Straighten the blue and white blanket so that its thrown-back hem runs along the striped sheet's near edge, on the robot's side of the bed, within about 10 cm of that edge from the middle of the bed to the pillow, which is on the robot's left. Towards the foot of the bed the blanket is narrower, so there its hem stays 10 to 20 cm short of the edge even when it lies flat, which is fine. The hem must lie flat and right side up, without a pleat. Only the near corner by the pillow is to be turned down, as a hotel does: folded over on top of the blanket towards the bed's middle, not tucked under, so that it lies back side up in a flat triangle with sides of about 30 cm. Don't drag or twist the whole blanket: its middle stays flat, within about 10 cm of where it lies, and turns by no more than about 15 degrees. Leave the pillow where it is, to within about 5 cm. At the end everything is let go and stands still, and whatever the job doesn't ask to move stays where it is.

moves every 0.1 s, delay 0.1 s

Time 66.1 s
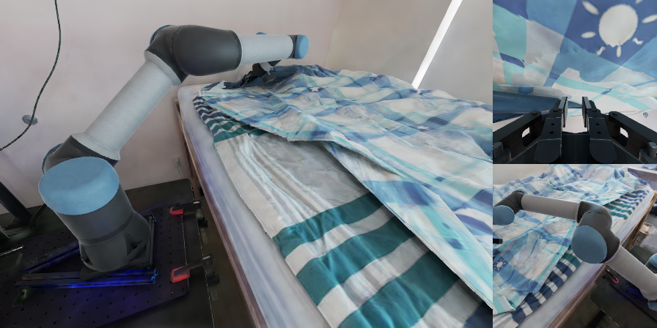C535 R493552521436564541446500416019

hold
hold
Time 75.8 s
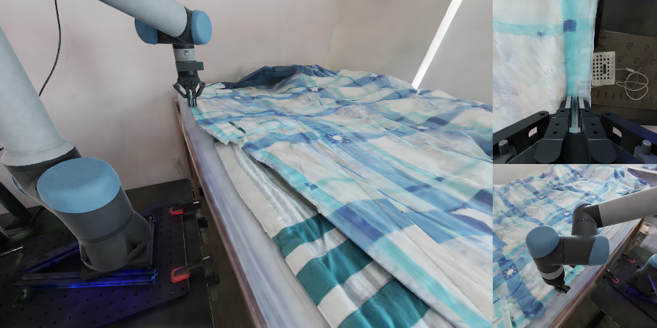C535 R442558446500600500409500458006

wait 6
R500501500500500500514
R500501500500500500512
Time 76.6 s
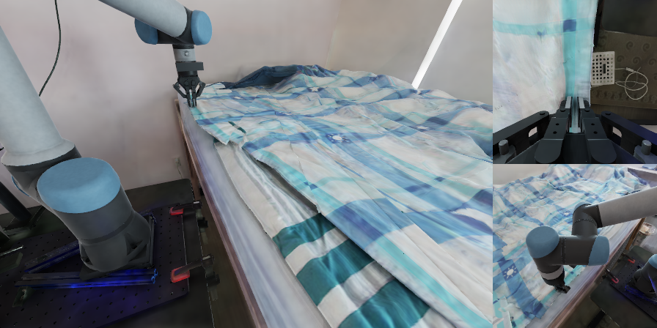C535 R442558446500600500409500458006

R500501500500500500512
hold
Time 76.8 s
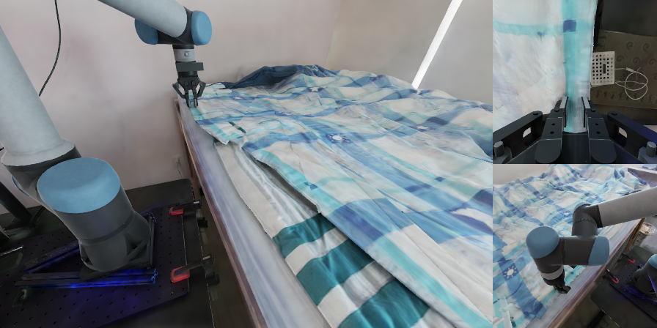C535 R442558446500600500409500458018

hold
hold
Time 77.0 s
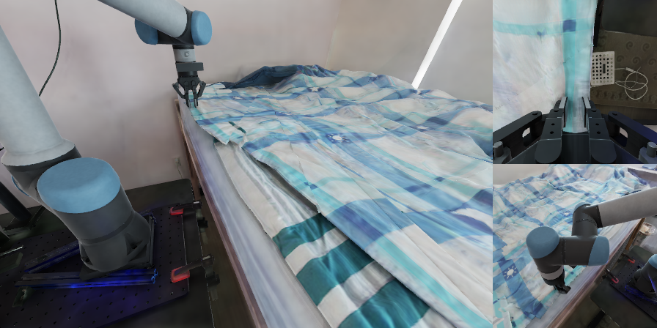C535 R442558446500600500409500458019

hold
hold
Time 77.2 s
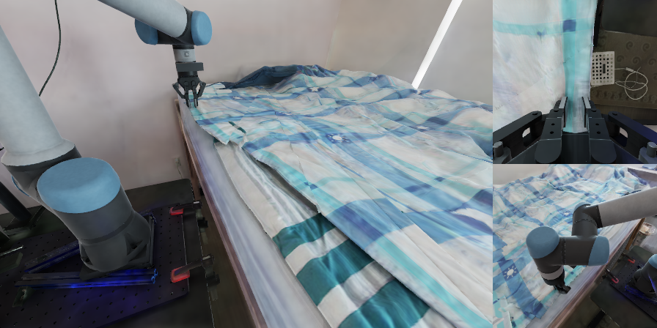C535 R442558446500600500409500458019

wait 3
R498489499500500500527
R496479498500500500527
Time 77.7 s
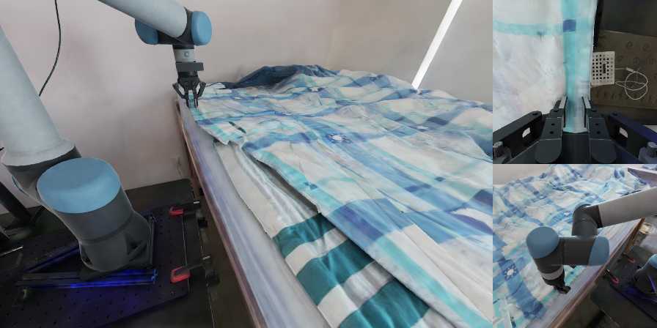C535 R442558446500600500409500458019

R494463498500500500540
R492455498500500499534
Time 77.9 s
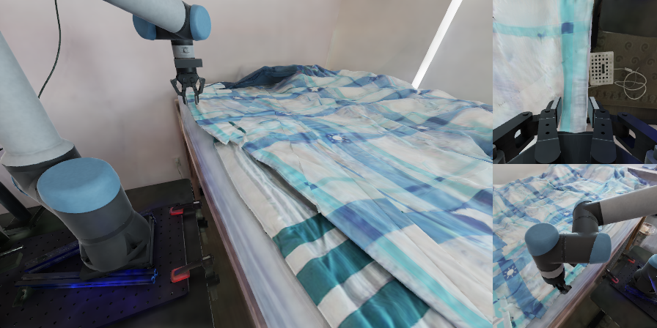C535 R441554446499600500409499458040

R491447498500500499539
R490447497501500499526
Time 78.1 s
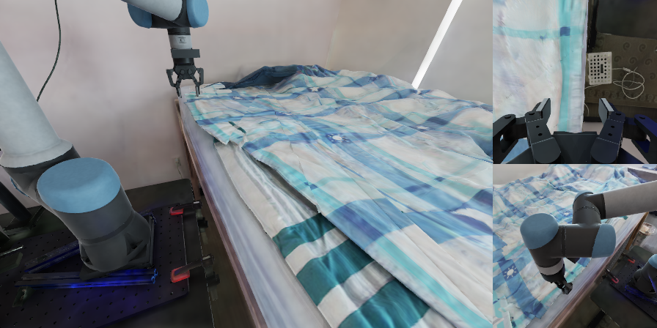C535 R440548446499600500409499458059

R491446497501500500517
R491447496
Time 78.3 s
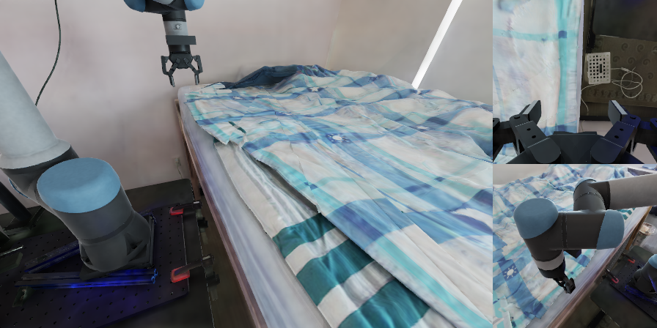C535 R438539445500600499409500458082

R494464498
R497483499
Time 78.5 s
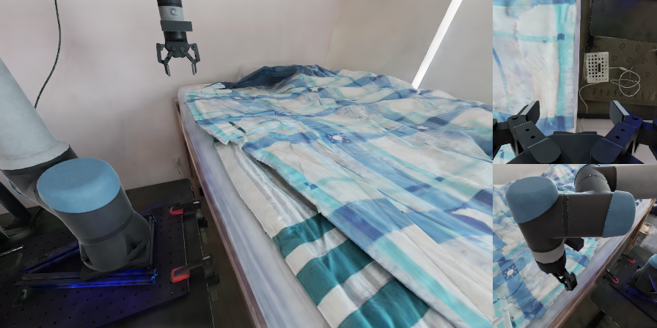C535 R436528444500600500409500458085

R499497500
R499497500
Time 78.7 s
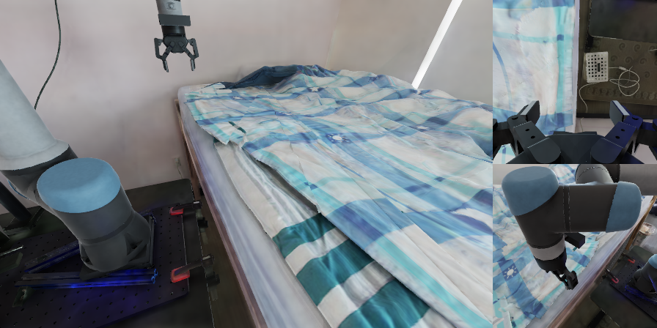C535 R436526444500600500409500458085

R499497500
hold
hold
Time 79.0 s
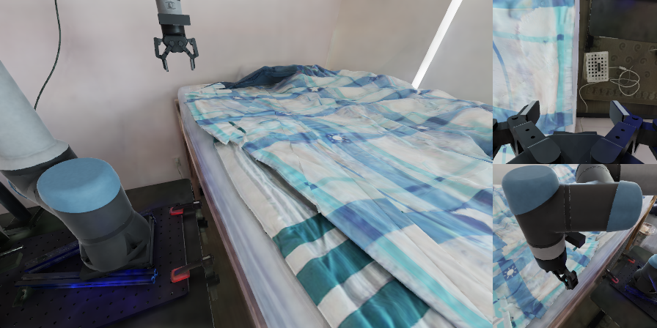C535 R436526444500600500409500458085

hold
hold
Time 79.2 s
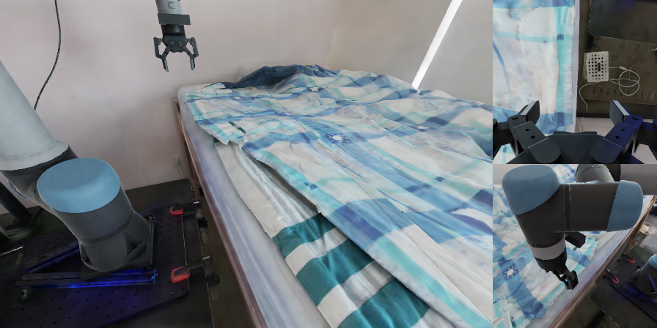C535 R436526444500600500409500458085

hold
hold
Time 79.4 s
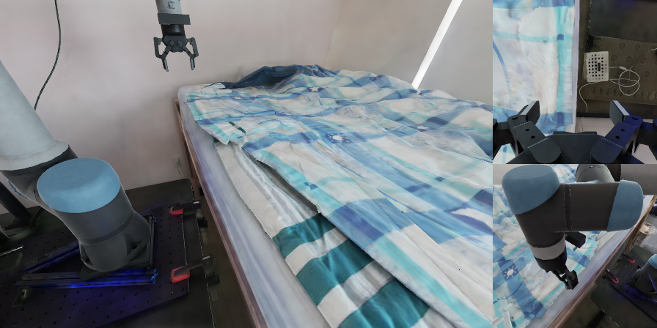C535 R436526444500600500409500458085

hold
hold
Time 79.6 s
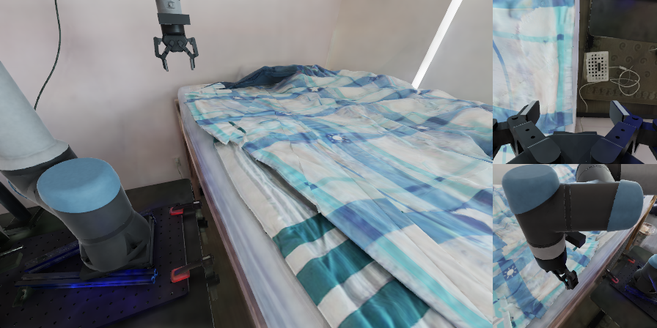C535 R436526444500600500409500458085

hold
hold
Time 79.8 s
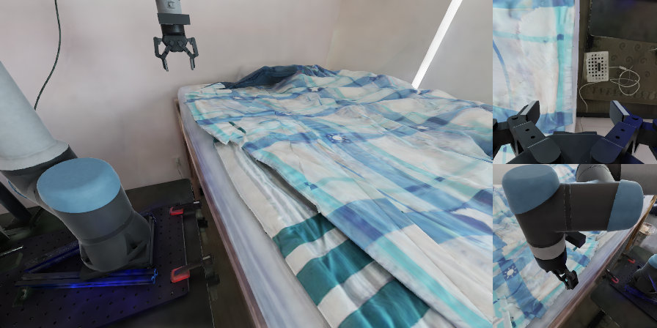C535 R436526444500600500409500458085

hold
hold
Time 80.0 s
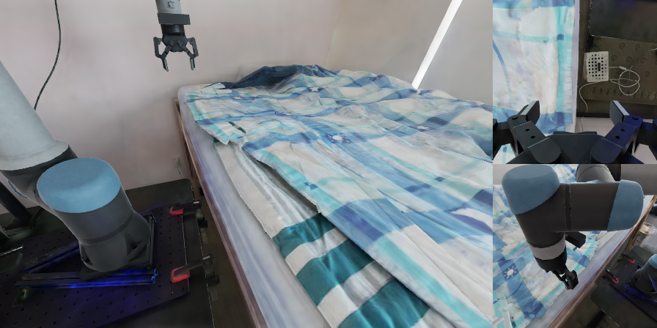C535 R436526444500600500409500458085

hold
hold
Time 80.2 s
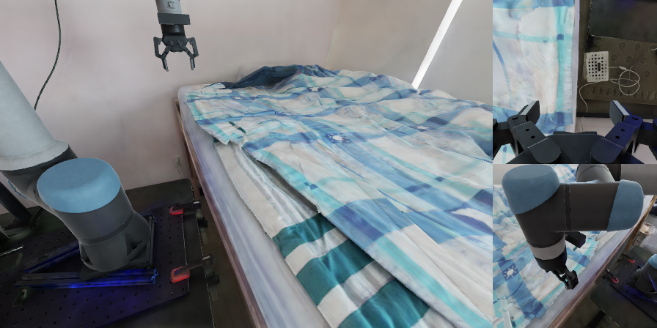C535 R436526444500600500409500458085

done
